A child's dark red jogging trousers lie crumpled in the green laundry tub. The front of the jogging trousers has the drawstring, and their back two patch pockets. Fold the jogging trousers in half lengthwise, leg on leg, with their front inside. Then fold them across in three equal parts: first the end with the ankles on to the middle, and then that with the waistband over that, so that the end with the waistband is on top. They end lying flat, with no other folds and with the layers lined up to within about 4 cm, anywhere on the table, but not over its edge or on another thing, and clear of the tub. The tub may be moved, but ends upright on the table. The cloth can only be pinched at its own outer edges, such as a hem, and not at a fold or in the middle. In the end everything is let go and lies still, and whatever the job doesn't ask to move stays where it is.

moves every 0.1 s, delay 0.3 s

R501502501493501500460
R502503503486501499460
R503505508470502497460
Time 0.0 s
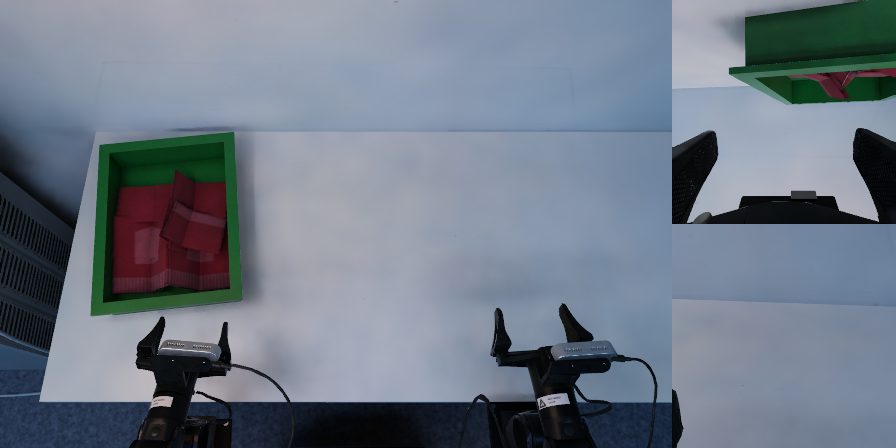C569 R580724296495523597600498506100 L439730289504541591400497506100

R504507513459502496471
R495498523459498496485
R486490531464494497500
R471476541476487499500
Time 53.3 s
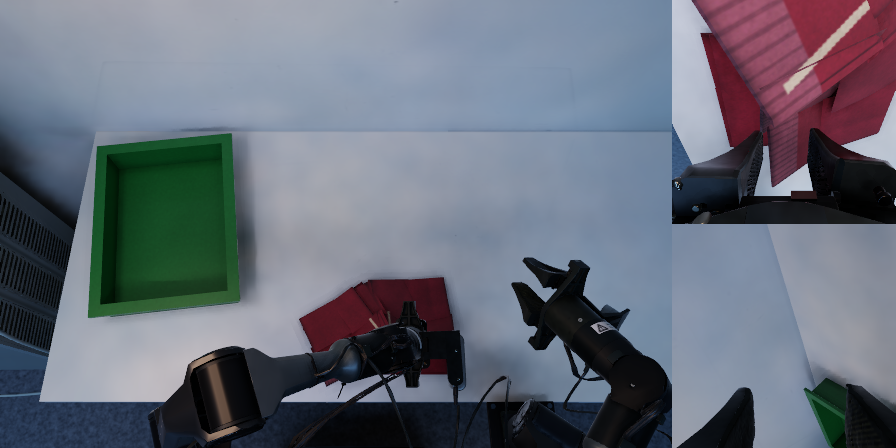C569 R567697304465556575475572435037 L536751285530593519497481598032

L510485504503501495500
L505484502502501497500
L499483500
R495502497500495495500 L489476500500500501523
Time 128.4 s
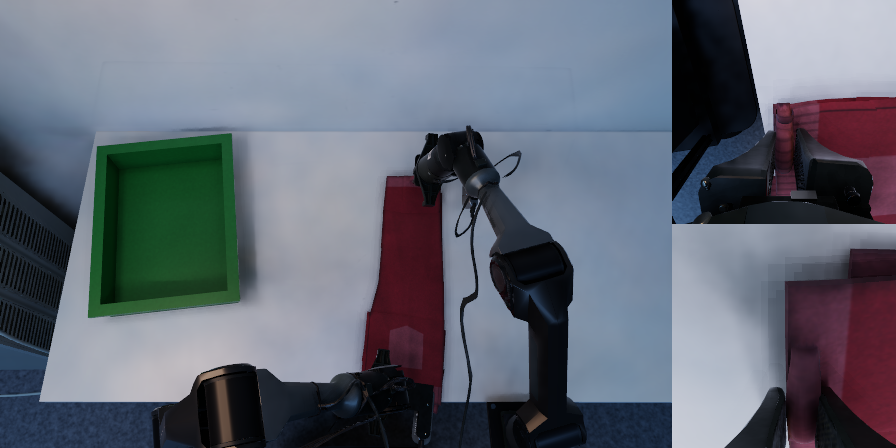C569 R539759372482596519492518402012 L517762263500600506514494599012

R499503492495499501538 L500500500500500500523
R499501493496499500527 L500500500500500500516
R499501493497499500507
R499501493497499500500
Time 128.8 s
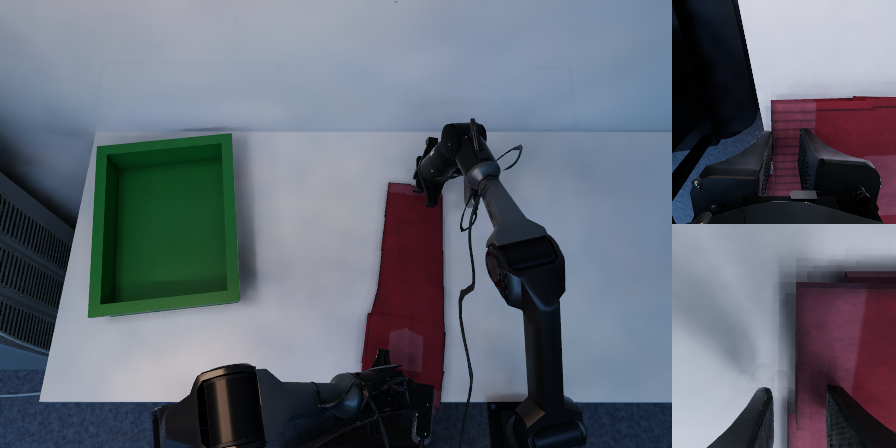C569 R539763370479598507493505400031 L517762263500600506514494599025

R500502493497500500500
R500502493497500500500
R500502494 L500493500
R500501496 L500486500
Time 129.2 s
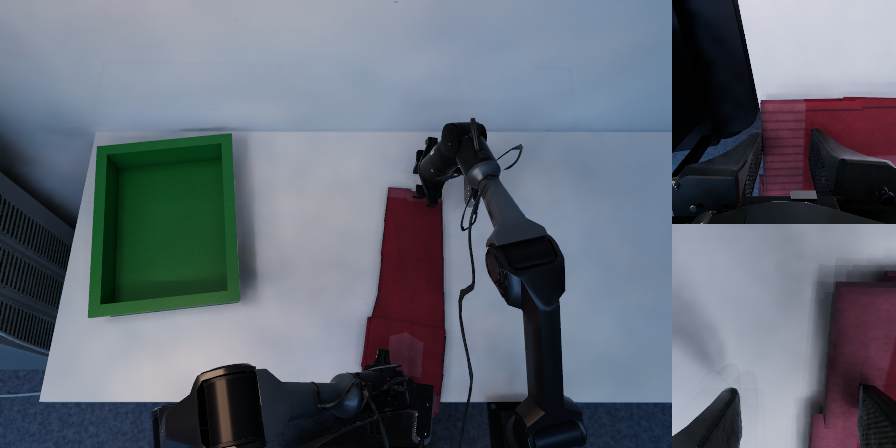C569 R539763370479597506494505400048 L517762263500600506514494599033

R500500497 L494470507500496498500
R500500498 L489457514501493496500
L476450530502483491500
L464450542503476487500
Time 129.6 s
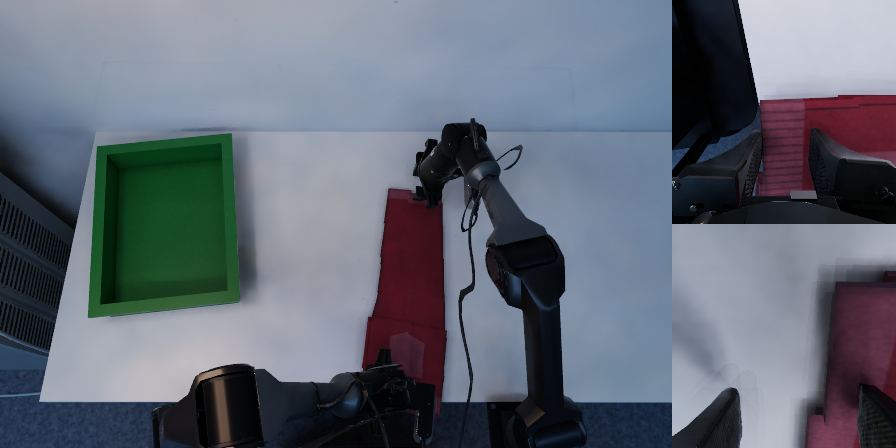C569 R539763369479598504494503400048 L518759263501600506513494599033

L449454548504469484500
L440458548505465483500
L435463542507462481500
L431466537509461479500
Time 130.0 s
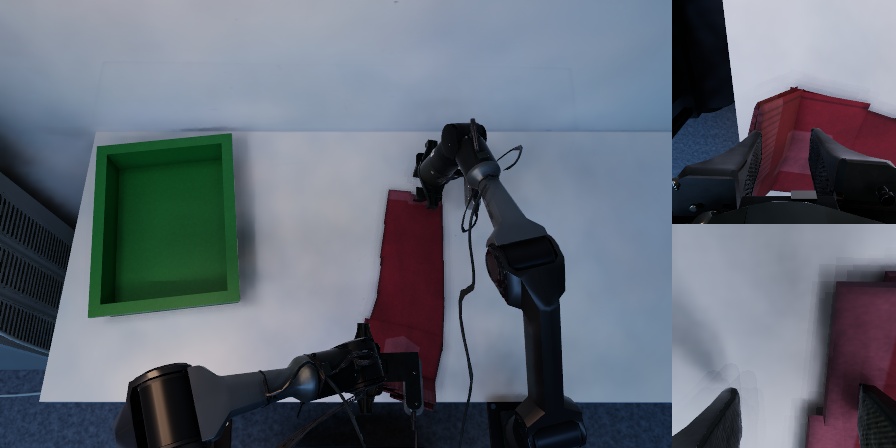C569 R539763368479598503494502400048 L510743274512599510494491599033

L425471528511459478500
L421475523514458478500
L420482513516457477500
L421488507518456478500
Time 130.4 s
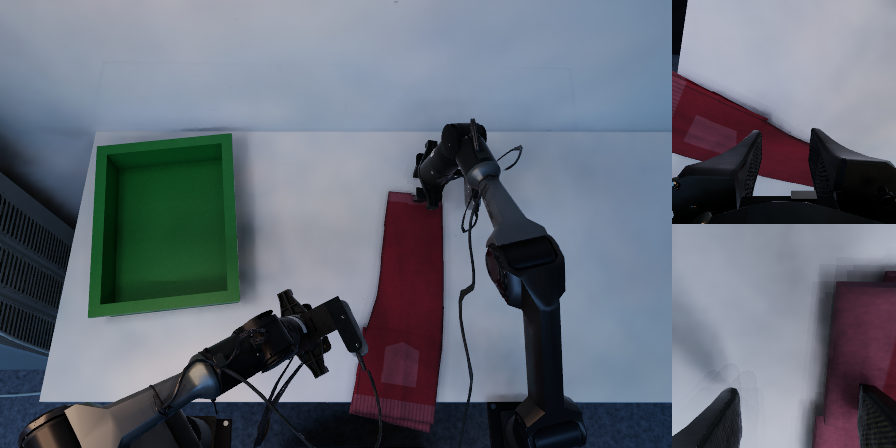C569 R539763368479598503494502400048 L488729288525593527450488586033

L438494502516465482500
L454498500513473487500
L476499500508486493500
L491500500504494496500
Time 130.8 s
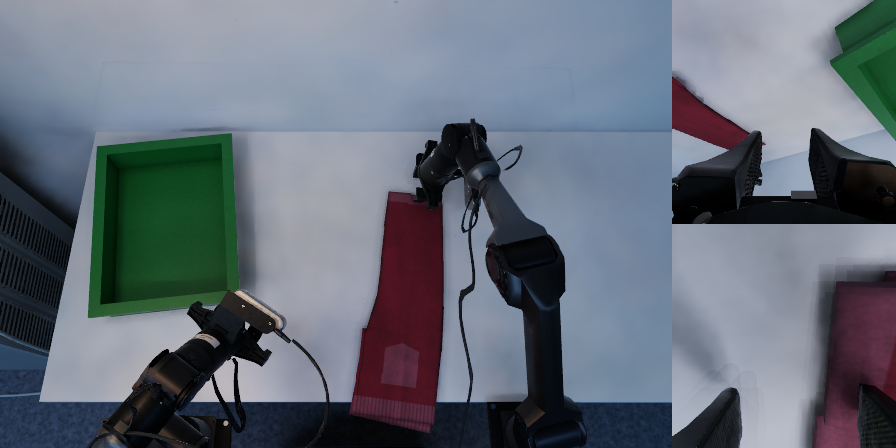C569 R539763368479598503494502400048 L461723292526578557413494549033

hold
hold
hold
hold
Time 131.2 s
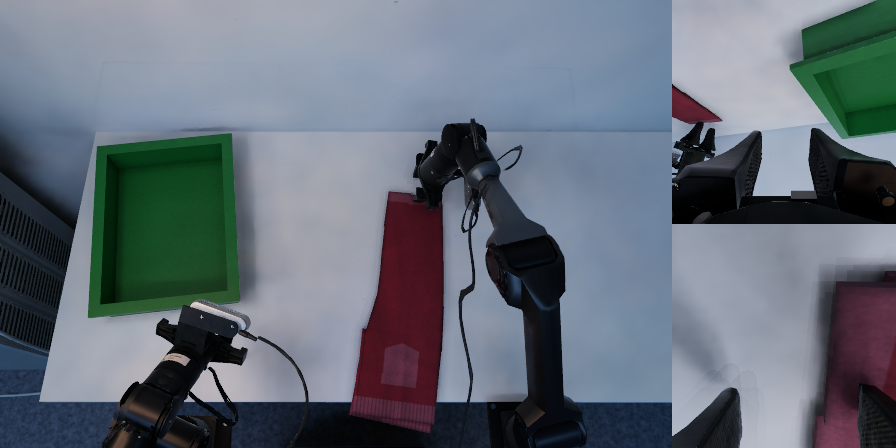C569 R539763368479598503494502400048 L452722292521570568405498532033

hold
hold
hold
hold
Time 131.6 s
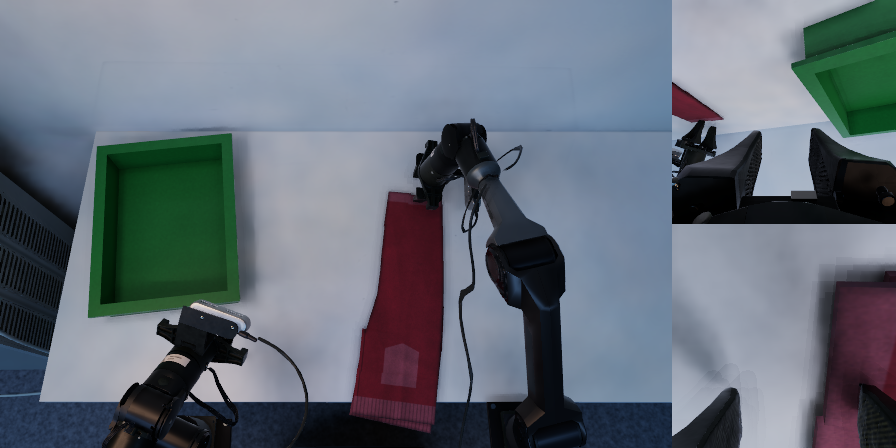C569 R539763368479598503494502400048 L453722292522569569405498532033

R500498500
R500495499501500500500
R499493496501501498513
R499491493501501497513
R499495489499502495506
R497499486498502494500
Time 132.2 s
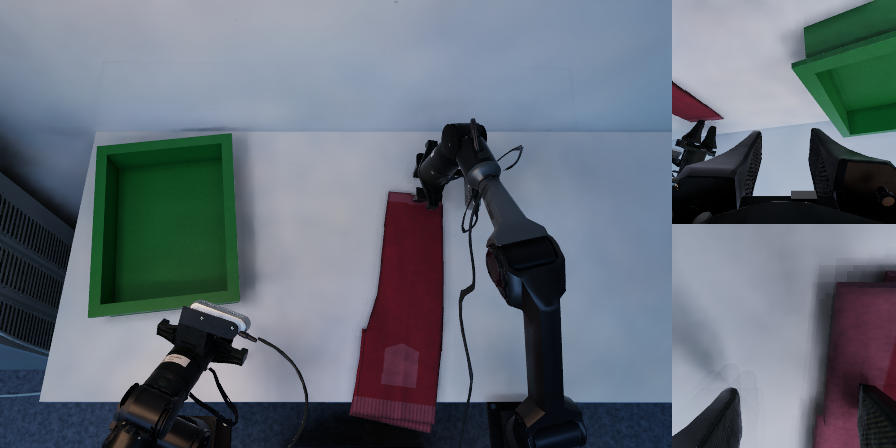C569 R539763368479598504494502400051 L453722292522569569405498532033

R498505487497502494500
R499510489497501495500
R500510494498501496500
R501510497
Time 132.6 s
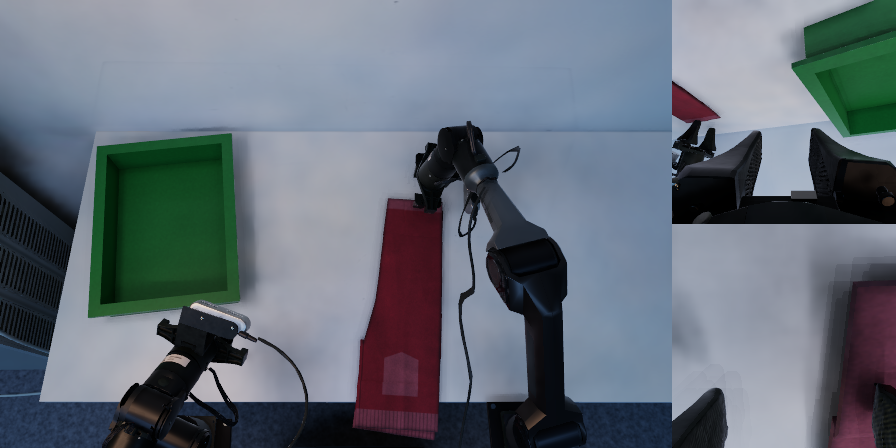C569 R539761365483598503492502400060 L453722292522569569405498532033

R500508499499500498460
R500507498499500499460
R501506499499500499460
R501505499500500499475
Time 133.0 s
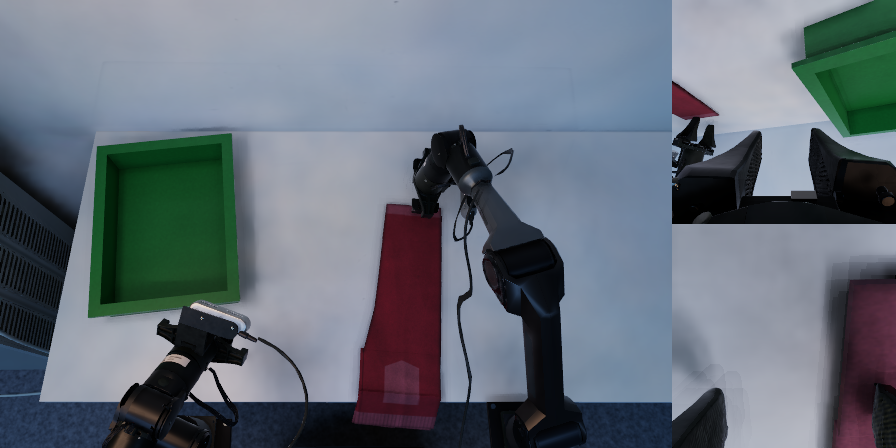C569 R539763363486599502491501400053 L453722292522569569405498532033

R501504499500500499490
R501504499499500499490
R500503500500500499490
R500495498501500499490
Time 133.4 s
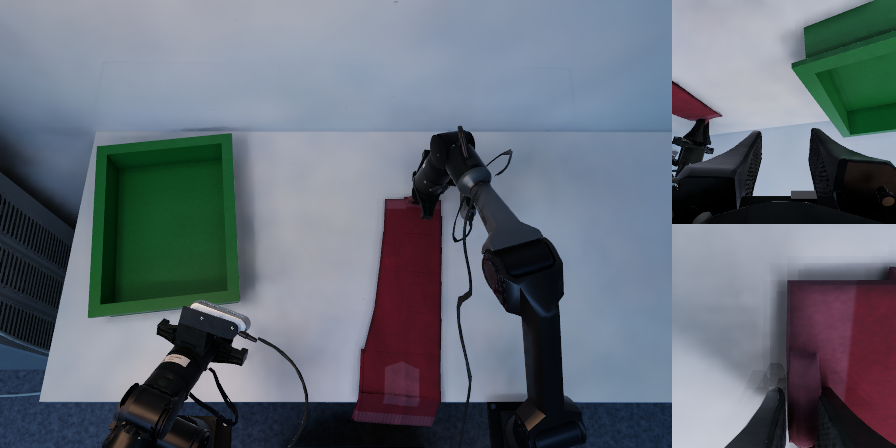C569 R539764363487599501491500400012 L453722292522569569405498532033

R500488497503500499490
R500474492506500499490
R499459490510500499490
R498458492510500500490
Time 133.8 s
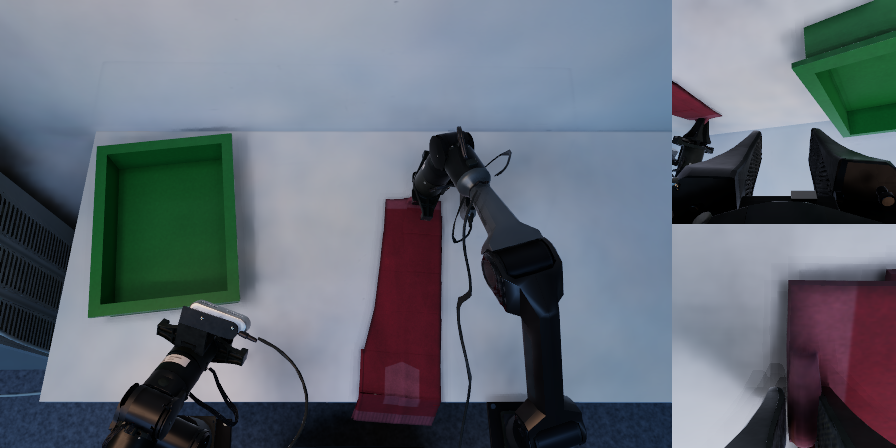C569 R539764362487599501491500400012 L453722292522569569405498532033

R498464495509500500490
R500479498505500500490
R501489499
R501494500
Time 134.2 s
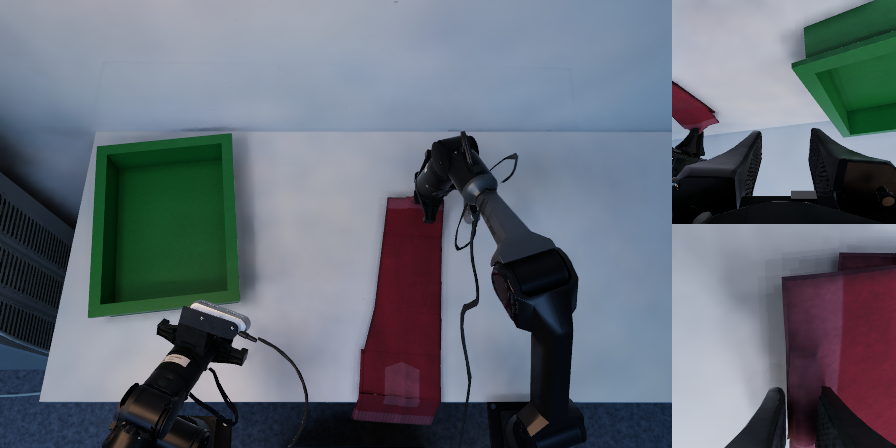C569 R539754359489599509491508401012 L453722292522569569405498532033

R500495500
R500495501
R500494501
R500495501
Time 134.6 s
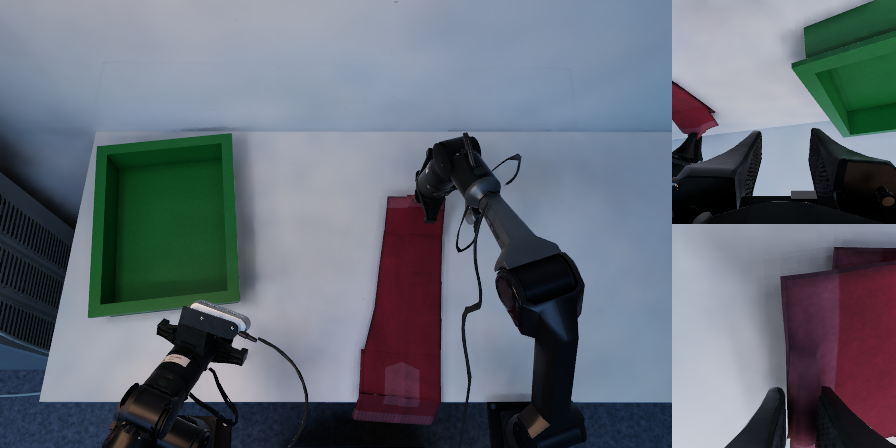C569 R539752358489599511491510401012 L453722292522569569405498532033

R500497501
hold
hold
hold
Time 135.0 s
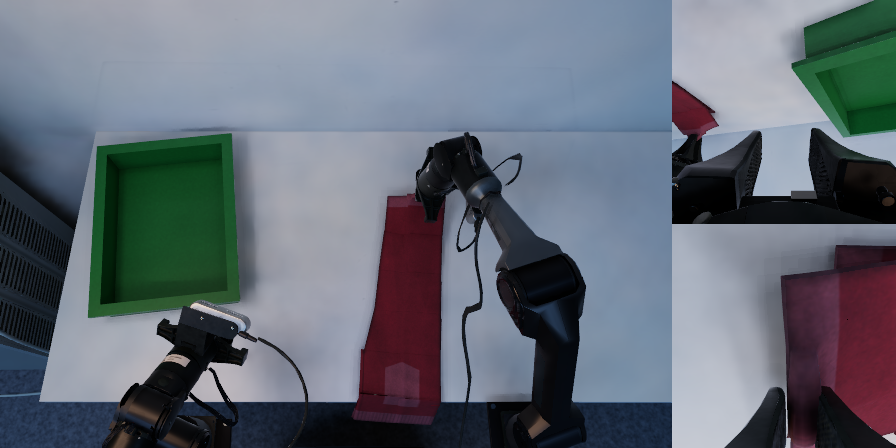C569 R539750358489599512491511401012 L453722292522569569405498532033

hold
R500500504501500500490
R500501507502500500490
R501503517504501500490
R502504525505501500490
R503507531506501500490
R505509533506501499490
R506508535507501499490
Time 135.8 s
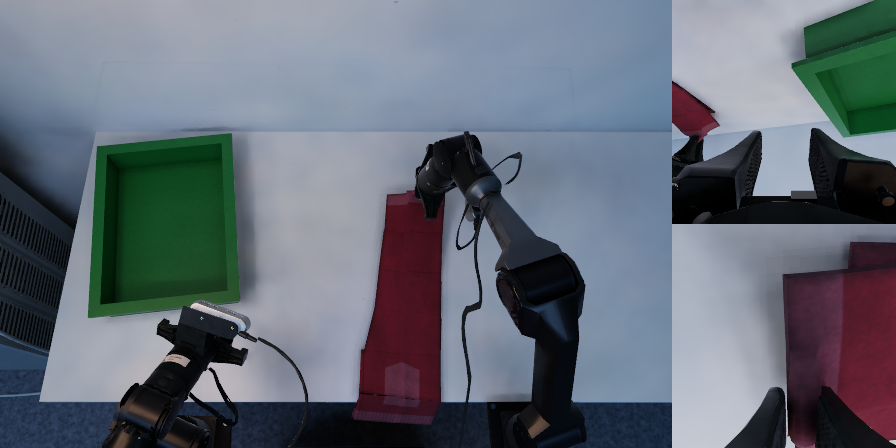C569 R538750361489598515491514401012 L453722292522569569405498532033

R506507536507501499490
R506505535507501500490
R506505531506501500490
R506504525505500499490
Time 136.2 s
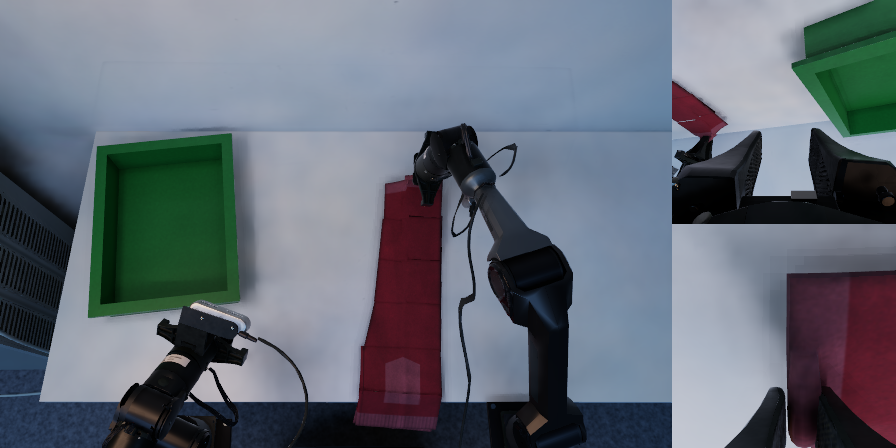C569 R538752371489597522491521403012 L453722292522569569405498532033

R506504521504500499490
R506504518504499499490
R507503515503499499490
R507503513
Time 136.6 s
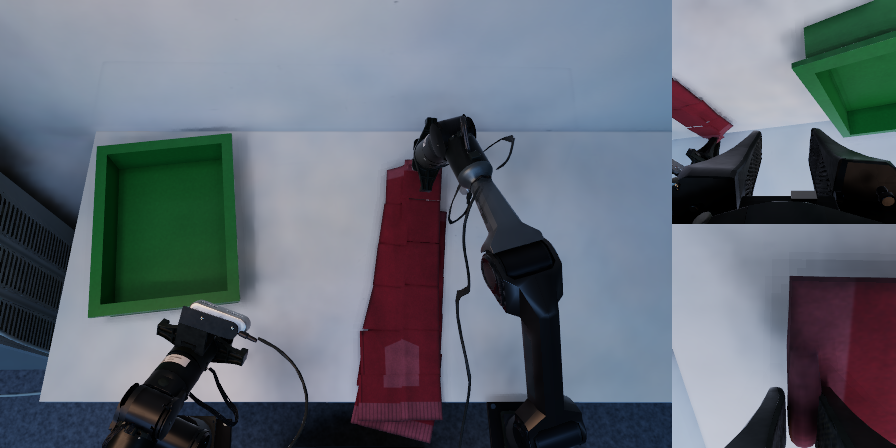C569 R539753380489595528489527404012 L453722292522569569405498532033

R506503513503500499490
R505503508
R505504508
R505503510502500499490
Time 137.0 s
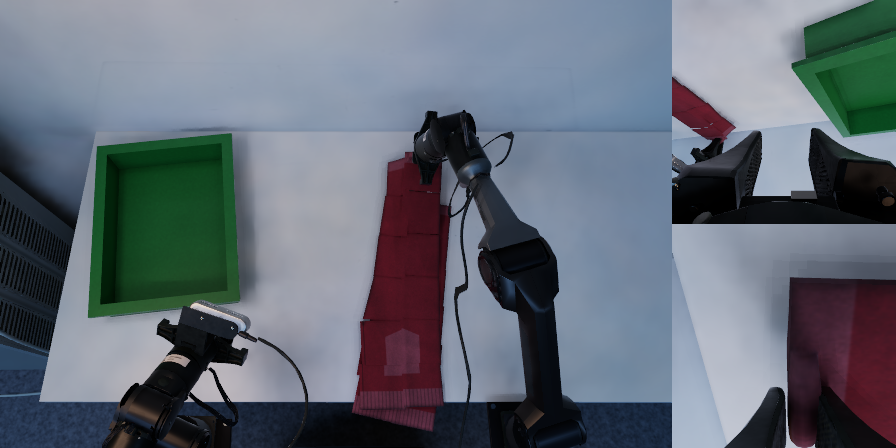C569 R539754385489594532490531405012 L453722292522569569405498532033

R505503510
R506503506
R506503504
R506503502
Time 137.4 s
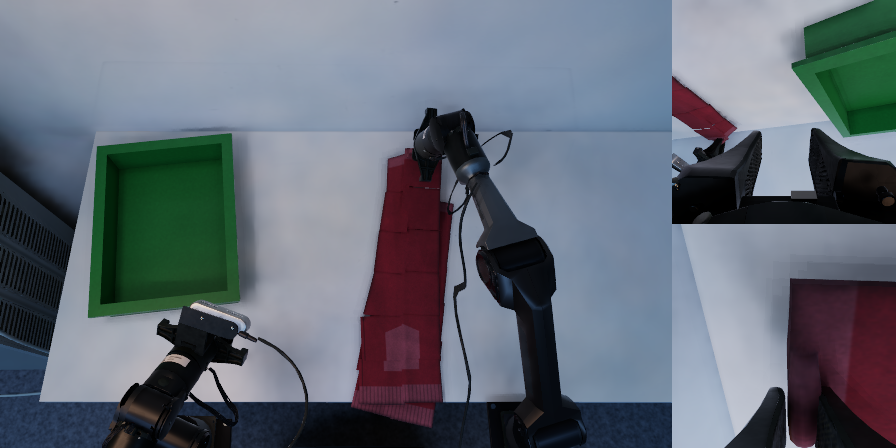C569 R539754387489594534490533406012 L453722292522569569405498532033

R505503501
R505503501
R505503501
R505503501
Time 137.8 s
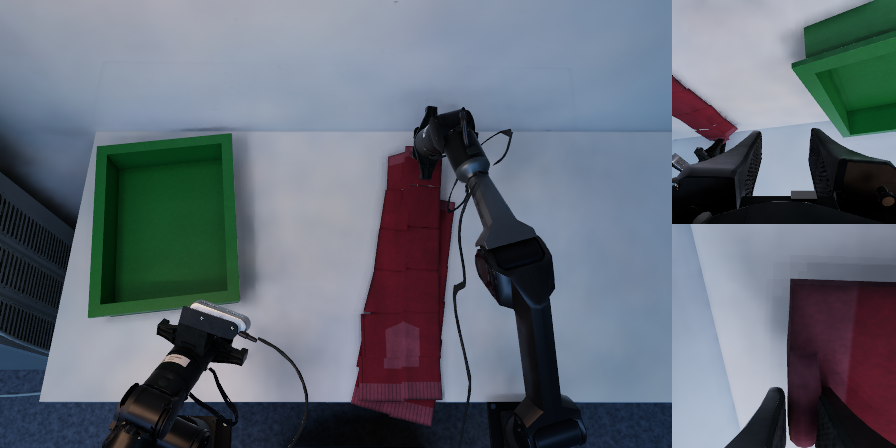C569 R539754388489593534490533406012 L453722292522569569405498532033

R503502500
hold
hold
hold
hold
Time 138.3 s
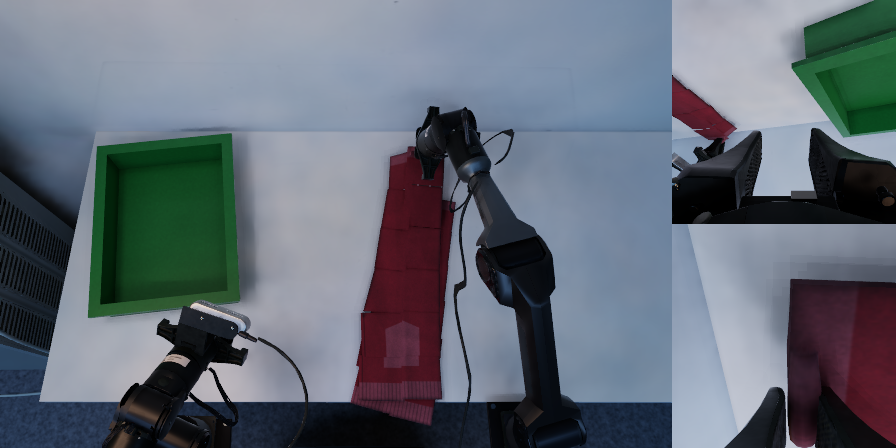C569 R541755388490594534490533406012 L453722292522569569405498532033

L509498504496504502500
L518496508493507503500
L540494516488514506500
L558495521483519509500
L572503521481522512500
L578511518481523513500
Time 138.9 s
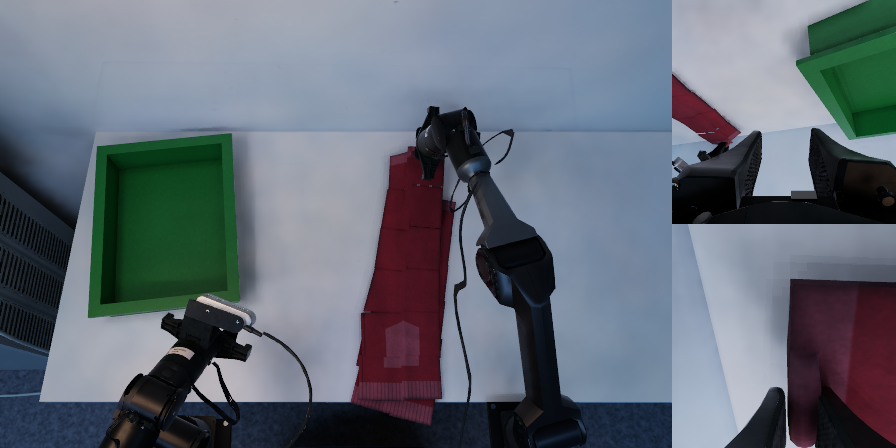C569 R541755388490594534490533406012 L456721294523573565407498536033

L579523510483522514500
L578531503484522515500
L575538494486521514500
L572543488487520514500
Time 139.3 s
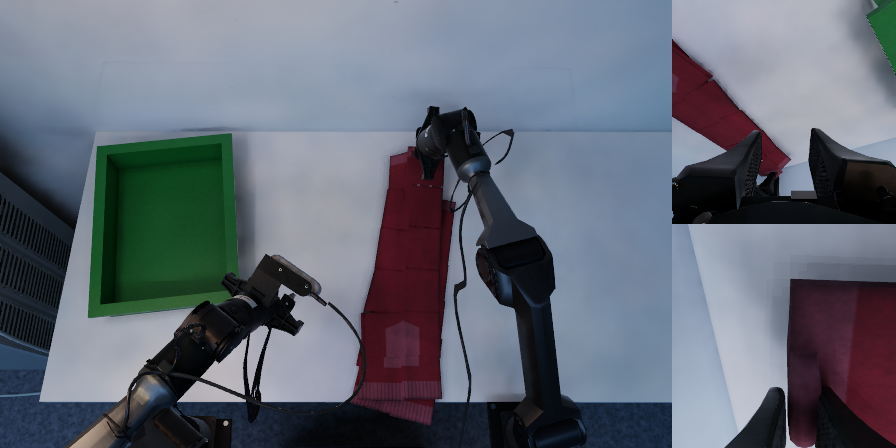C569 R541755388490594534490533406012 L479723302527587541419497558033

L567549480488519514500
L563553475489518514500
L549554475490514513500
L537553477492512512500
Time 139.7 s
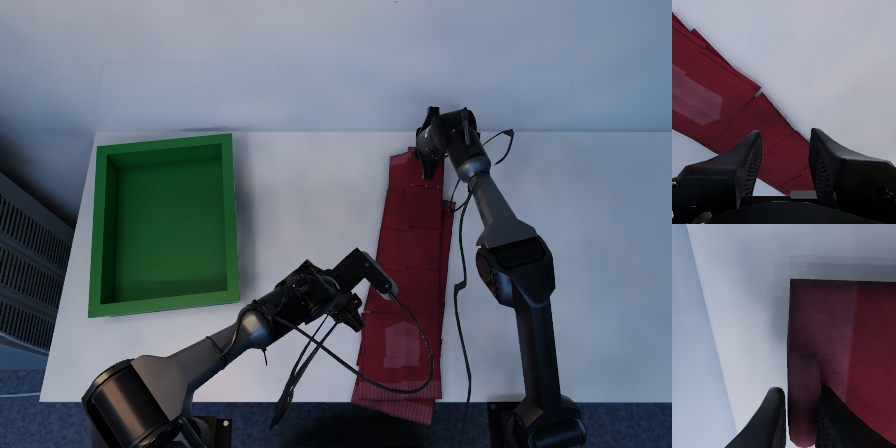C569 R541755388490594534490533406012 L505736302520596521435497576033

L521545484494507510500
L510539490495504508500
L503528494497502505500
L502521496498501503500
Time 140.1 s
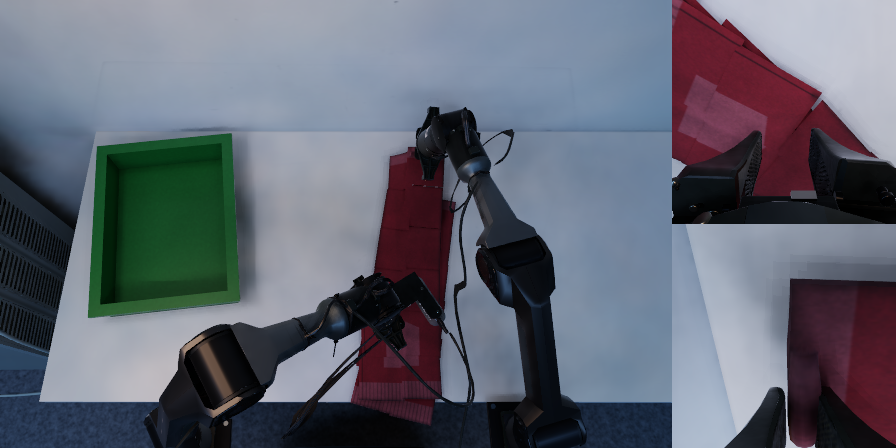C569 R541755388490594534490533406012 L521754296509599508448498585033

L503513497
L503509497
L503507497
L503507497
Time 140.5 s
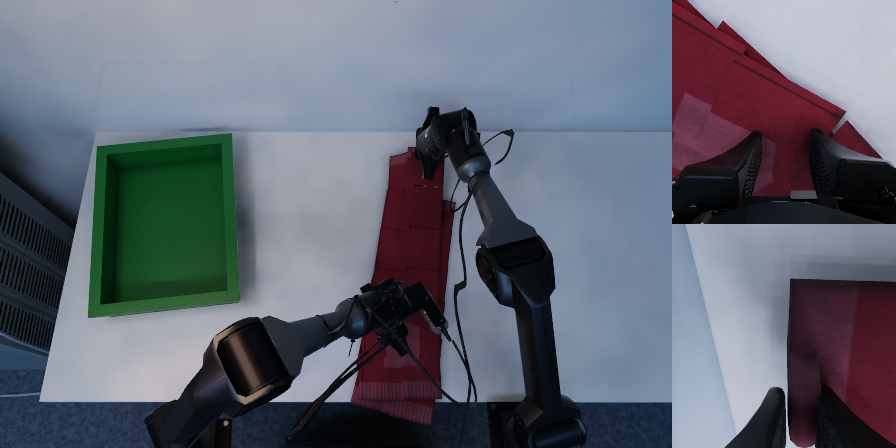C569 R541755388490594534490533406012 L522763294503600504450498586033

L503507497
L502507497
L502506497
L502506498
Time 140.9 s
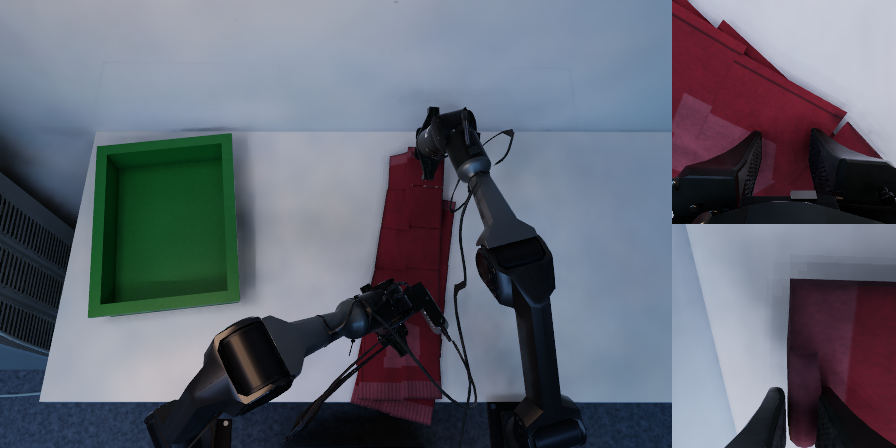C569 R541755388490594534490533406012 L522763294503600504450498586033

L501505498
L501505498
L500505498
L500505498
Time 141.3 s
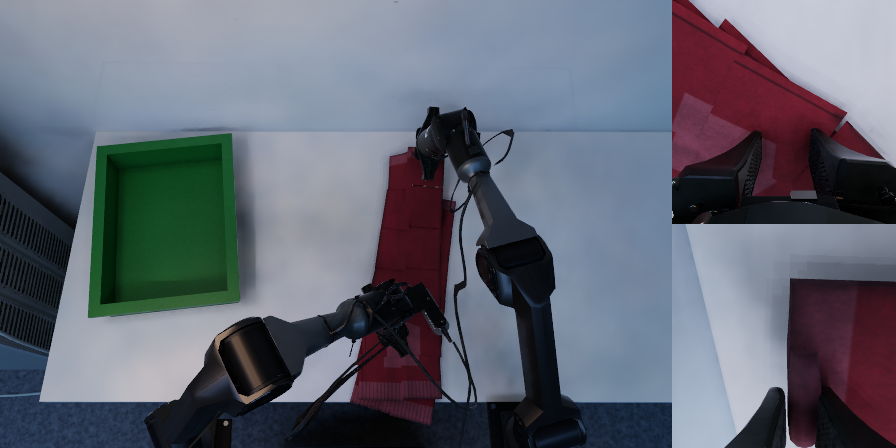C569 R541755388490594534490533406012 L522763294504600504451498587033

L500505498
L500505498
L500505498
L500505498
L500505498
R501493497 L500505498
R501487494 L500505498
R503472486500502501490 L500505498
R504461480500503501490 L500505498
R506455472499504501490 L499505498
R507454466498505500490 L499505498
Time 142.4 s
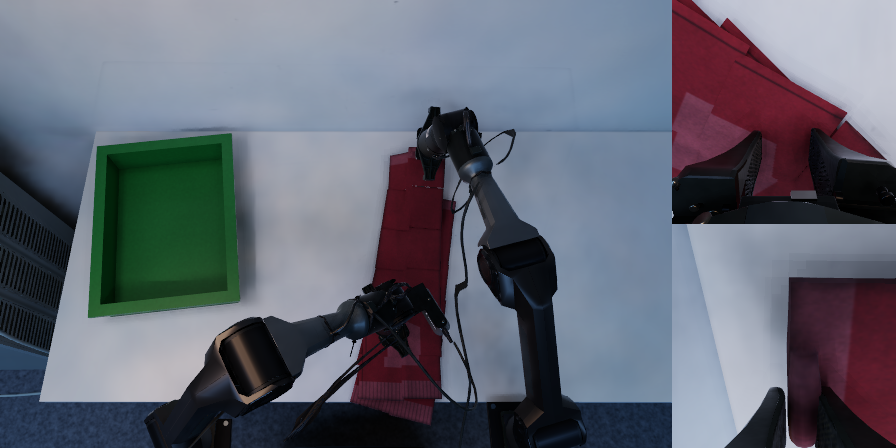C569 R541753387490594534490533406012 L523763294504600504451498587033

R508460458496505500490 L499505498
R507466452494504500490 L499505498
R506477451493503501490 L499505498
R505486452492503501490 L499505498
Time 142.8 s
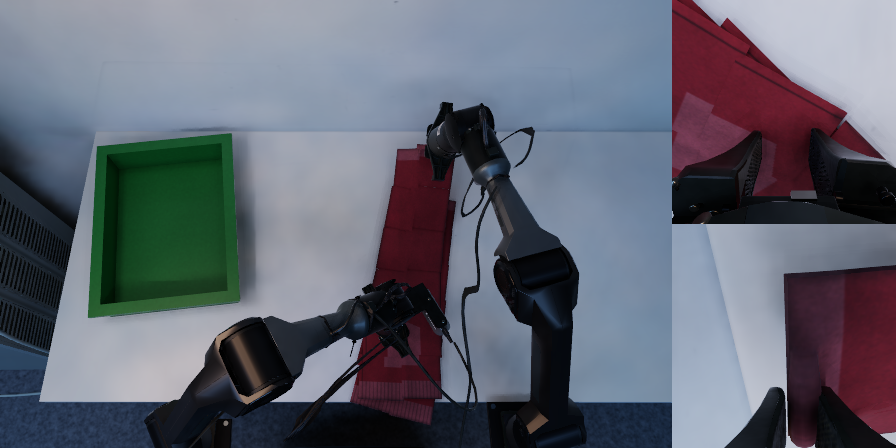C569 R543737379491593535487534407012 L523763294504600505451498587033

R502494464493502501490 L499505498
R498507467490502502490 L499505498
R495516467488502503490 L499505498
R495516473490501503490 L499505498
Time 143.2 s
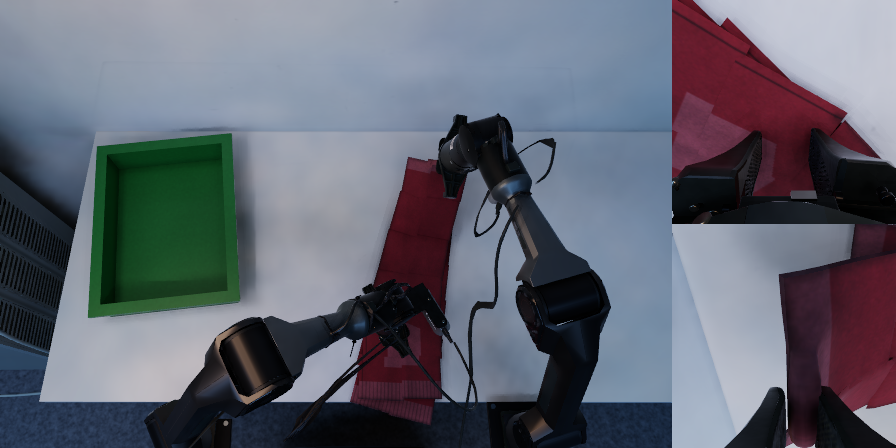C569 R546728364492595531484529406012 L523763294504600505451498587033

R495518479491501502490 L499505498
R495519484492501502490 L499505499
R495519486493502502490 L499505499
R496519491494502502490 L499505498
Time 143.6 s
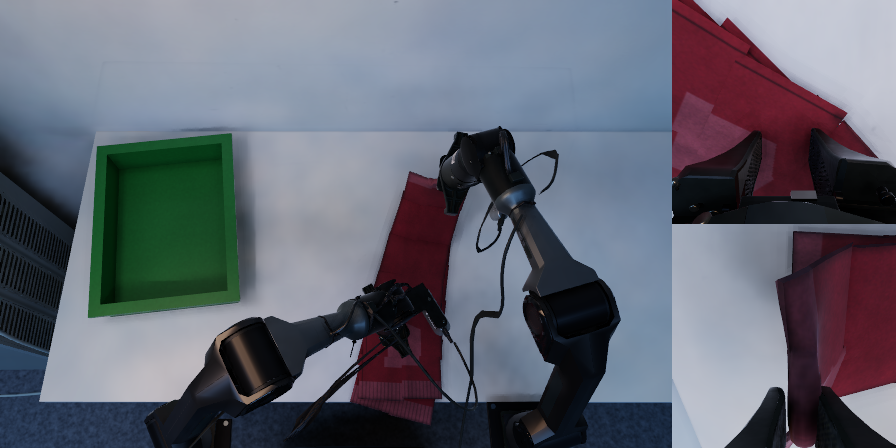C569 R546731356491597523483521404012 L523763294504600505451498587033

R496517497496502501490 L499505498
R497516500497502501490 L499505499
R497516500497502501490 L499505499
R498516500497501501490 L499505498
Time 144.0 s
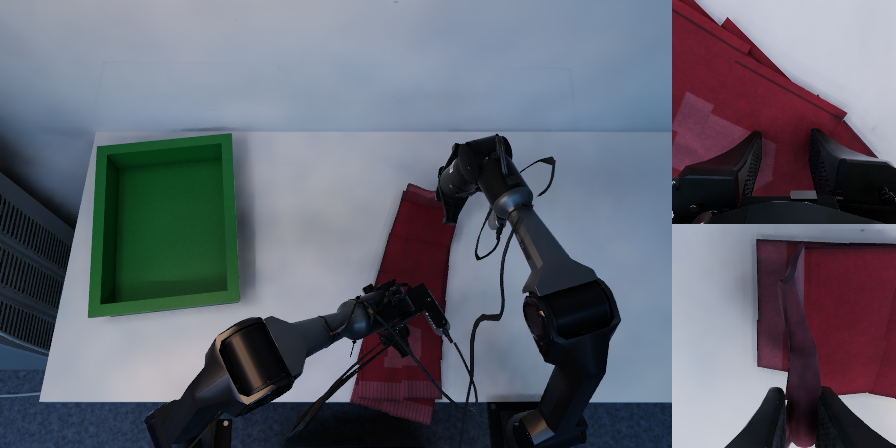C569 R546735353490598518483516403012 L523763294504600505451498587033

R498516500497501501490 L498505499
R498516500497502501490 L498505499
R498514500497502501490 L498505499
R498511499497502501490 L498505499
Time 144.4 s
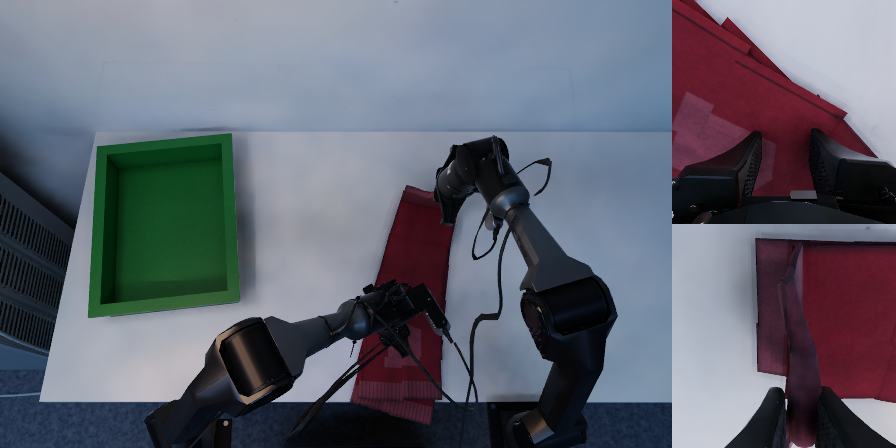C569 R546738354490598517482515403012 L523763294504600505451498587033

R498509498497501501490 L499505499
R498507497497501501490 L499505499
R498507497497501501490 L498505499
R498507498497502501490 L498505499
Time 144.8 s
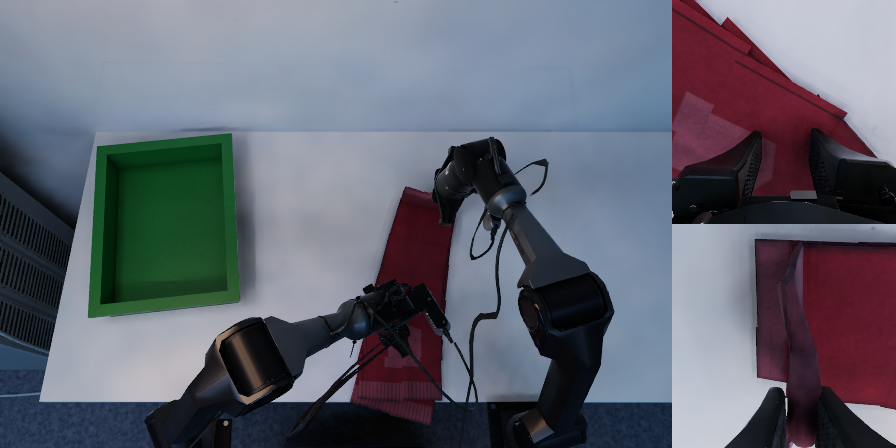C569 R545740354490598517482515403012 L523763294504600505451498587033

R498507498497502501490 L498505499
R499505498 L498505498
R499502499 L498505499
L498505499
L498505499
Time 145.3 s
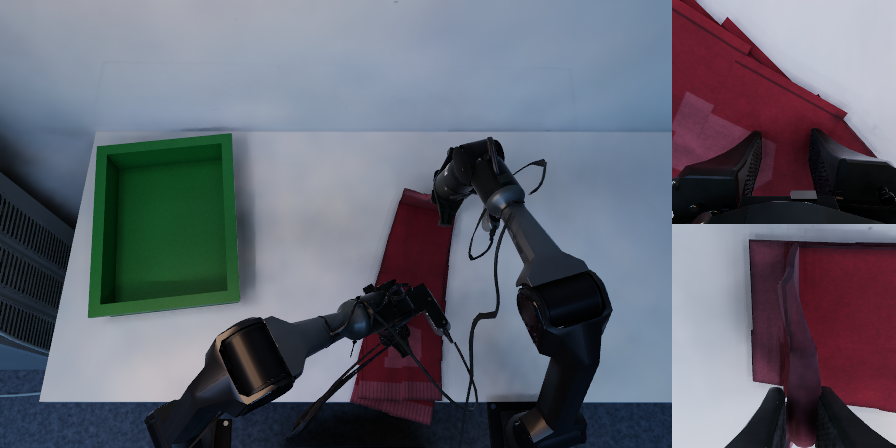C569 R545742354490598516482514403012 L523763294504600505451498587033

L498505499
L498505499
L498505499
L498505499
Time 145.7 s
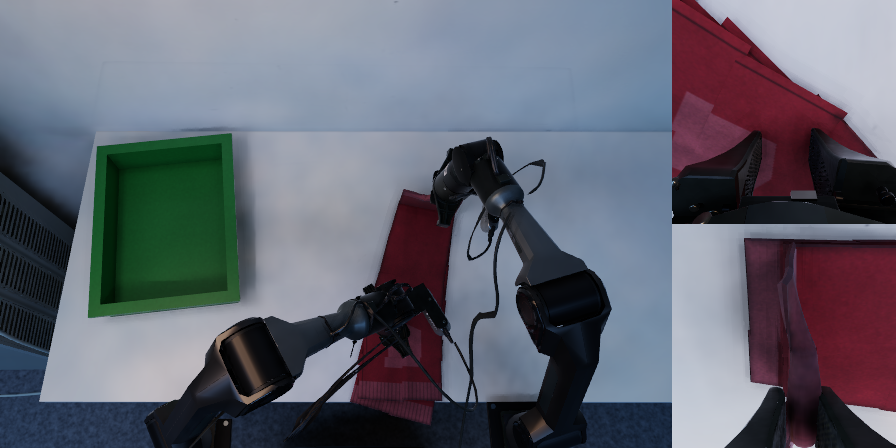C569 R545742354490598515481513403012 L523763294504600505451498587033

L498505498
R502502503 L498505498
R502504507 L498505499
R504510515500501500490 L498505499
R505515520501502500490 L498505498
R506523520501502499490 L498505499
R505526519 L498505499
R504521512 L498505498
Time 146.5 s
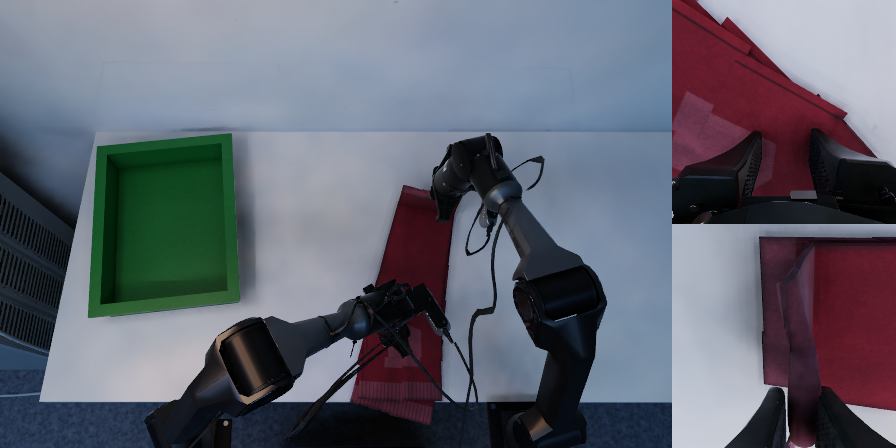C569 R545744358490598516480513403012 L523763294504600505451498587033

R503521508498501499490 L498505499
R502519506497500499490 L498505499
R502518505496500499490 L498505499
R502512501497500499490 L498505498
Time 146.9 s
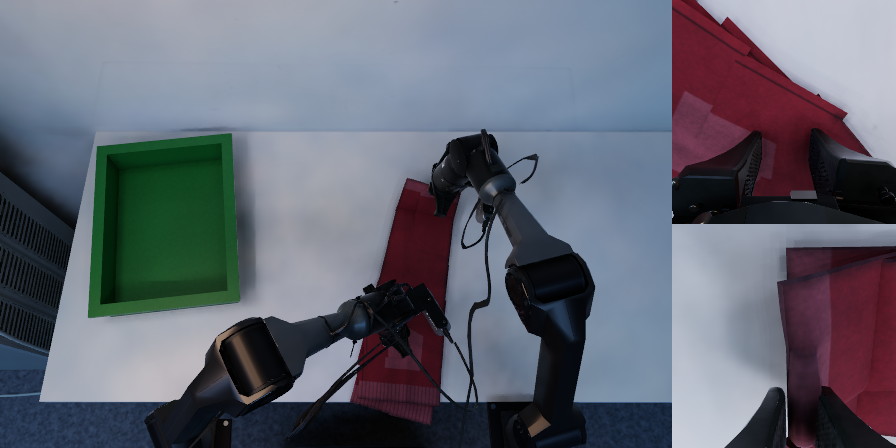C569 R546751363490598516477513404012 L523763294504600505451498587033

R502510499495500499490 L498505499
R501509498494500499490 L498505499
R502510498493500499490 L498505498
R502511497493499499490 L498505499
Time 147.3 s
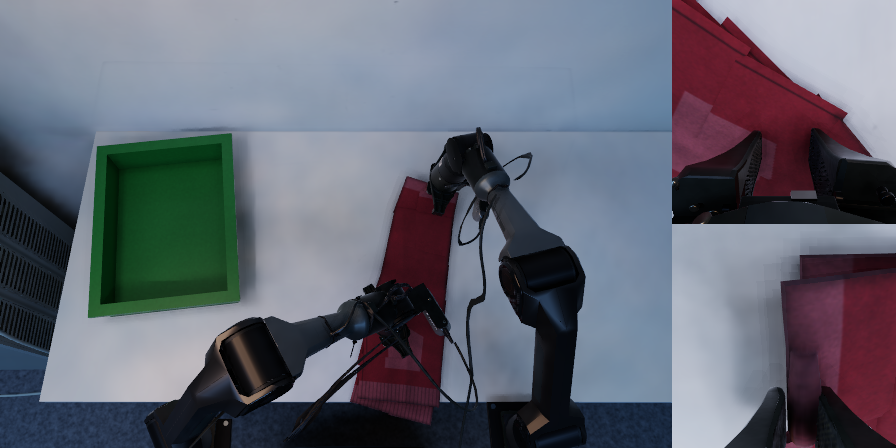C569 R547757365491599514477511403012 L523763294504600505451498587033

R502509496494499499490 L498505499
R501508496495499500490 L498505498
R501509497495500500490 L498505499
R501506498497499500490 L498505499
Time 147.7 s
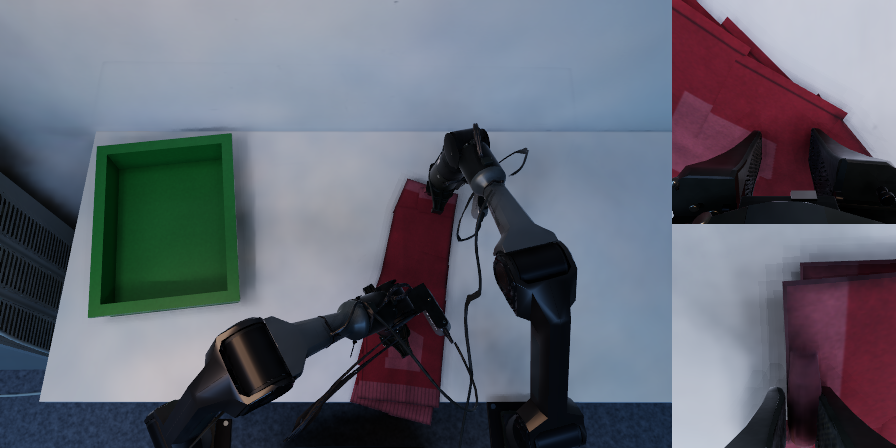C569 R547760366492599508477506403012 L523763294504600505451498587033

R501503497498499500540 L498505499
R500501497499499500540 L498505499
R500500498499499500529 L498505499
R501500498499499500509 L498505499
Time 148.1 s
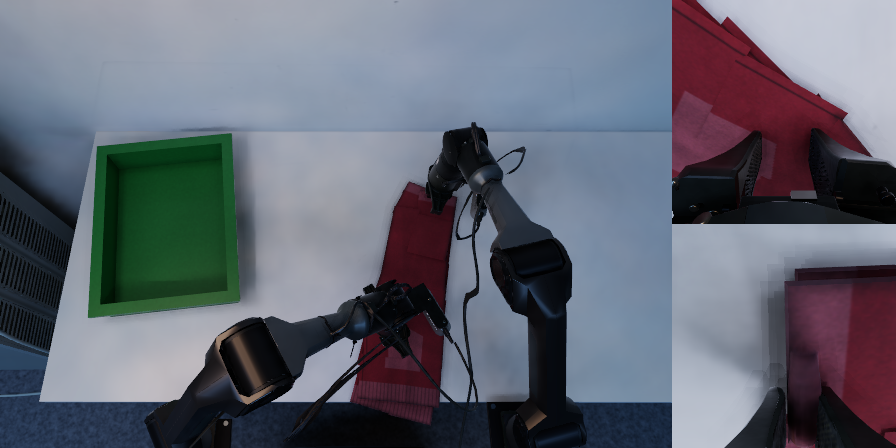C569 R547762365492600505476503403016 L523763294504600505451498587033

R501500498 L498505499
R501500498 L498505499
L498505498
L498505498
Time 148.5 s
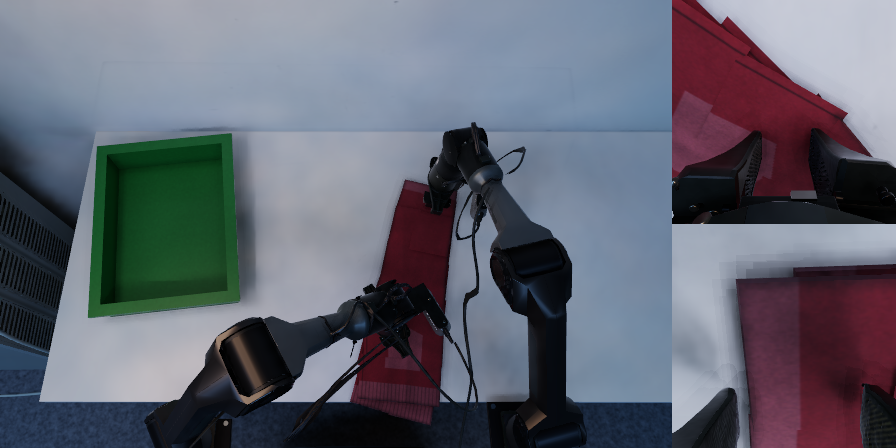C569 R547762365492600504476502403050 L523763294504600505451498587033

L498505499
L498505499
L498505499
L498505499
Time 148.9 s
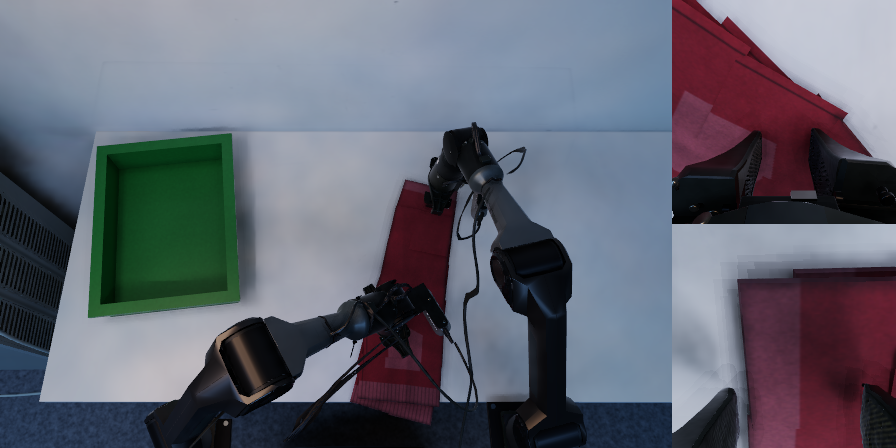C569 R547762365492600504477502403050 L523763294504600505451498587033

L498505498
L498505498
L498505499
L498505499
L498505499
L498505498
L498505498
L498505499
L497505499
L498505498
R500500501500500500508 L498505499
R500500501500500501508 L497505498
R500500503 L498505498
R501501504499500503500 L498505499
R501504505 L497505499
R501508505499500503500 L497505498
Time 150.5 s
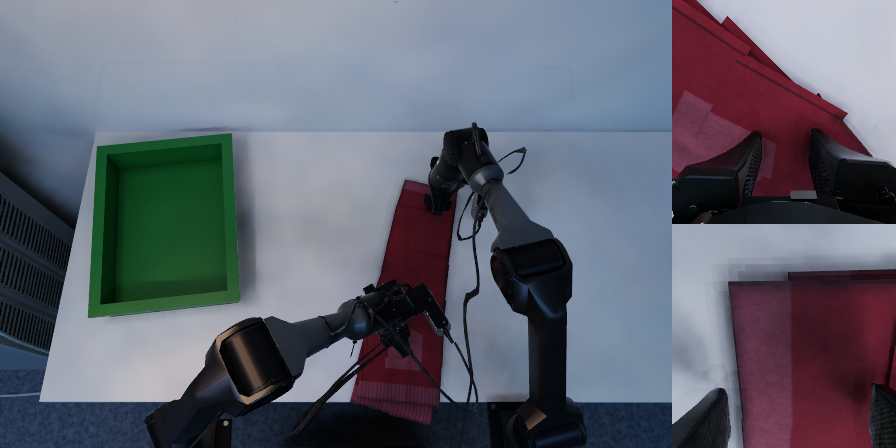C569 R547762365492600503477501403058 L523763294504600505451498587033

R500511503 L498505498
R499512503 L498505499
R499509503500500500460 L497505499
R499506504501500500460 L497505498
